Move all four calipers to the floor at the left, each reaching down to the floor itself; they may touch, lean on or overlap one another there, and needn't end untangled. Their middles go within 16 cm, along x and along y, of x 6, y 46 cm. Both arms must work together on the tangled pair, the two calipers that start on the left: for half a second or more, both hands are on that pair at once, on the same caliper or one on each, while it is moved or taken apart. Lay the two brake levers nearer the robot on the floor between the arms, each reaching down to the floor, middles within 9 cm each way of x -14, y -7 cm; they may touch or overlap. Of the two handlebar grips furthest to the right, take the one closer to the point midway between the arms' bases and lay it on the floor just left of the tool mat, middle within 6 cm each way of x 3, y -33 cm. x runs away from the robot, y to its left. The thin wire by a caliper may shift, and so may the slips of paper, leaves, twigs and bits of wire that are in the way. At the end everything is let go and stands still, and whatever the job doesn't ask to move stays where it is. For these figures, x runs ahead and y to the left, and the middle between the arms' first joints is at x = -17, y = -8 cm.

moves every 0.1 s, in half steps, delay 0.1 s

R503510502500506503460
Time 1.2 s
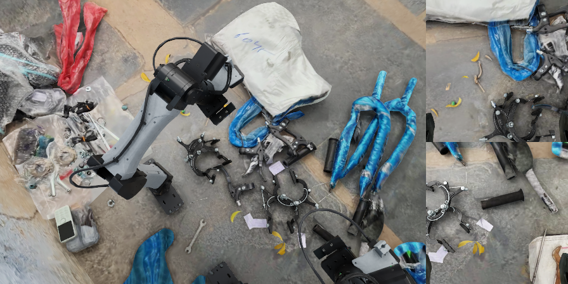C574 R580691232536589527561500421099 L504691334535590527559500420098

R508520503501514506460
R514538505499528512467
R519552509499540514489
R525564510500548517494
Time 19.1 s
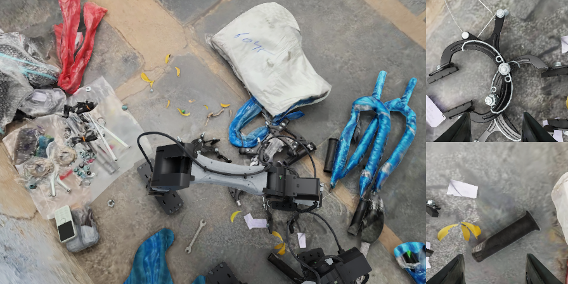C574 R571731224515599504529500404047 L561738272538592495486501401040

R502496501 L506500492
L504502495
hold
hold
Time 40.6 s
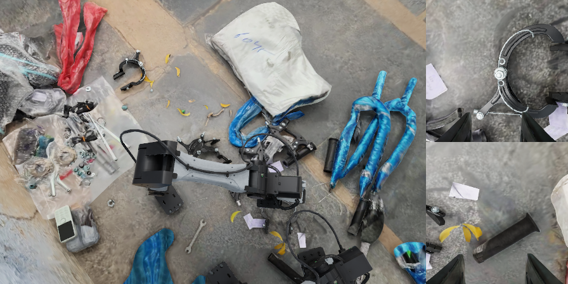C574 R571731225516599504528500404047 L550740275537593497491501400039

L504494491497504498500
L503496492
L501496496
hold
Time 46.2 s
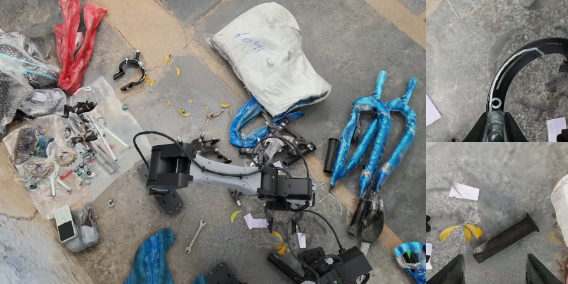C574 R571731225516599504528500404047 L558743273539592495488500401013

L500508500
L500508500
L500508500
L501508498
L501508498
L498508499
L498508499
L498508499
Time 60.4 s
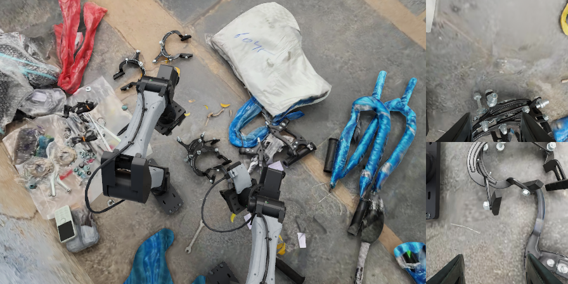C574 R511739279449579533579528555047 L467739327508599490565502576039

R484492518510490507500 L532480449493490482500
R485492517508490506500 L531480451493492482500
R487490515508492506500 L529478457493492482500
R489490515507494508500 L527478463493494482500
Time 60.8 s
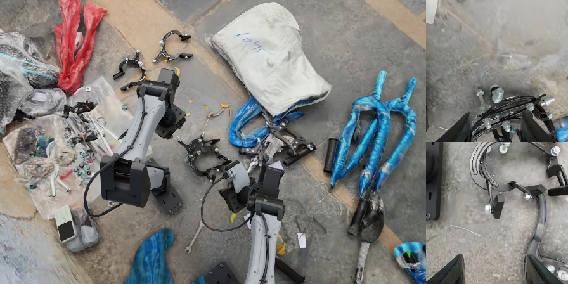C574 R510739280448579533578528557047 L467739325509599489563502577039

R491490513505494506500 L528478466493494482500
R491490513505494506500 L526478464495494484500
R492492511505496506500 L525478466495494484500
R494496505504498505500 L522480469493496485500
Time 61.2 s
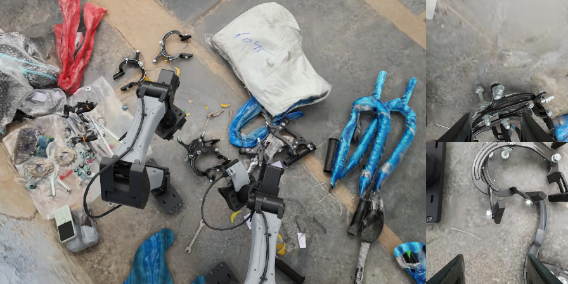C574 R509738281446577533576528559047 L468738323511599490562501578039

R496498502 L518486476493498490500
L513494485493500492500
L508496496
L503496502
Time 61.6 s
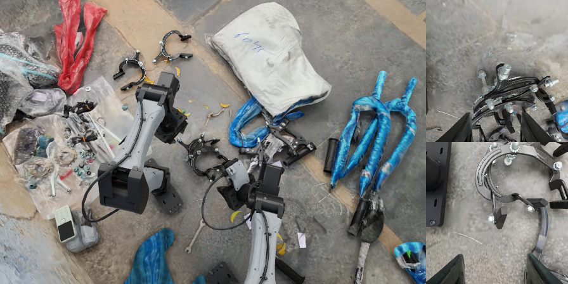C574 R508738282444576534575528560047 L470737320516598486561501579039

R500504497 L501498506
R500504497 L498498506
R500504497 L498498506
R500504497 L498498506
R500504497 L501498506
R500504497 L499498504
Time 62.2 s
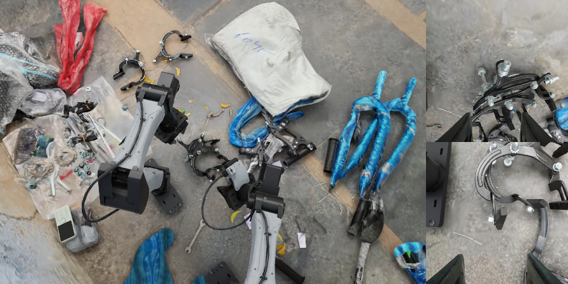C574 R508738282444576534575528560047 L471737320517598486561501579039

R500504497
R501504496
R501504496
R502502497
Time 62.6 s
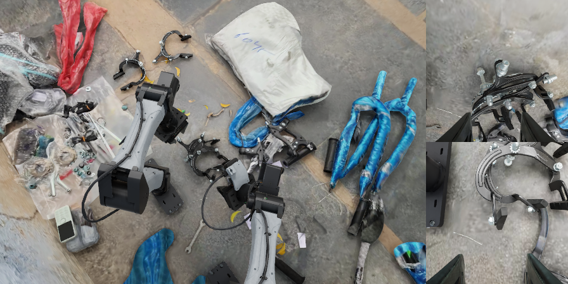C574 R508738282444576534575528560047 L471736320517598487561500579039

R501500498
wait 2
R494512505 L503518500
R485524511 L507534498
R473540520 L512558494
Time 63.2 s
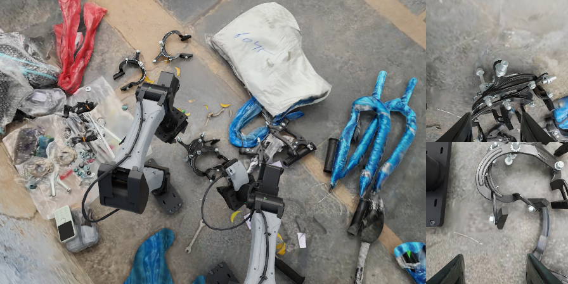C574 R508739282444576534575529560047 L471737320517598487562500579039

R468550526 L514570488
R481538526 L512556494
R486532527504504495500 L512548501503494500500
R489526529506504495500 L512544504504494498500
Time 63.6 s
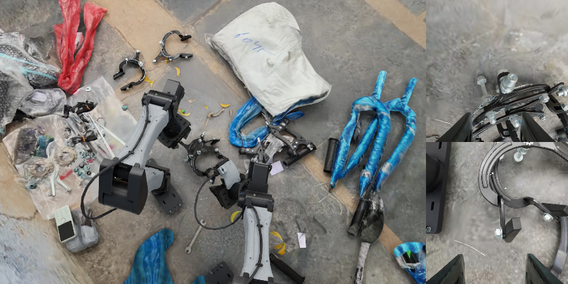C574 R502746284443576532574531560047 L473746318516598486563501578039

R486528527504504495500 L510546497
R488528523 L508542496
R497518518 L506530499
R500514517 L506526499
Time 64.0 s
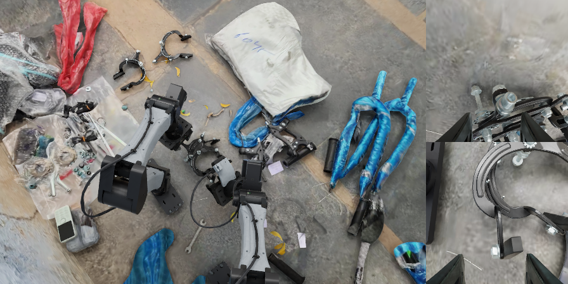C574 R499750286443576532574530560047 L473751318516598487563500578039

R499514514 L505526496
R495516514 L506528492
R493518512 L504528491
R493518512 L506528492
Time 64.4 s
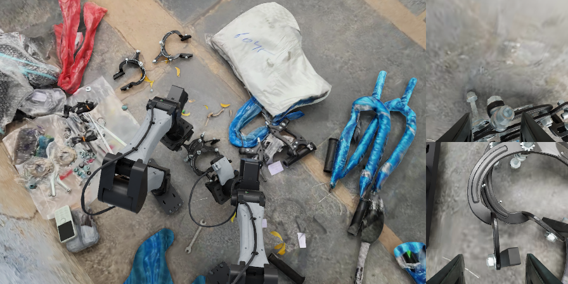C574 R498751287444576533574530560047 L474754318516598487562500578039

R496516512 L503524492
R500512510 L503518492
R504508508 L502512494
R504506508 L501510491
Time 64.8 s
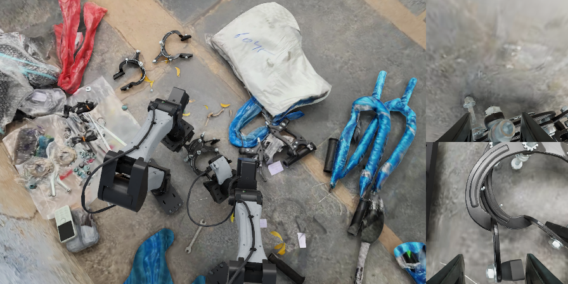C574 R497752288444576533575529560047 L474756319516598488562499578039

R505506506 L501510491
R504506505 L501510488
R503504502 L501508491
R503504502 L502506494
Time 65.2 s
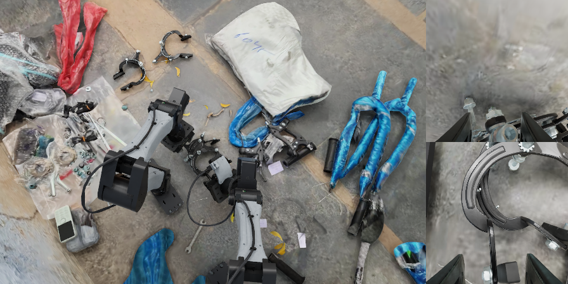C574 R498753288445576533575529559047 L474757318516598487562500579039

hold
hold
hold
hold
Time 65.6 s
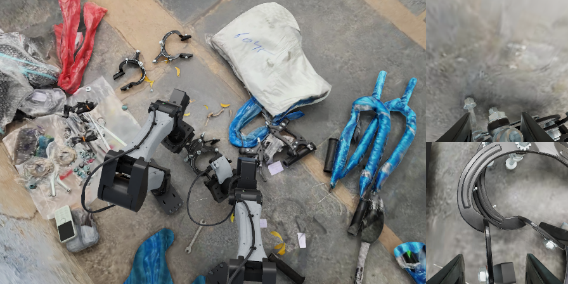C574 R498753289445577534576528559047 L475757317517598487561500579039

hold
R500498500502498501460 L498500499500500500461
R500498500502498501460 L498500499500500500461
R498498499500500500471 L496500495499500502482
R499498502502498501481 L496500492496500502484
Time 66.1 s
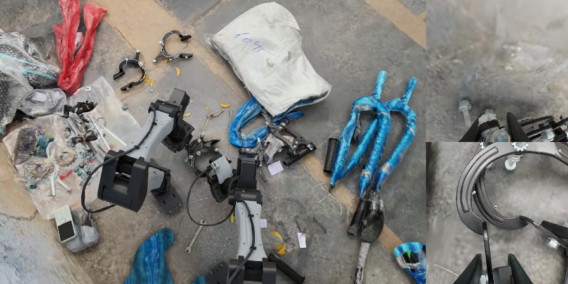C574 R498753288445577533576528559020 L475757318517598488561499579016

R499498502502498501481 L498500493497502500484
R499498502502498501481 L498500493497502500484
R499478502 L498480493
R499458502 L498460493
R499440502 L498442496
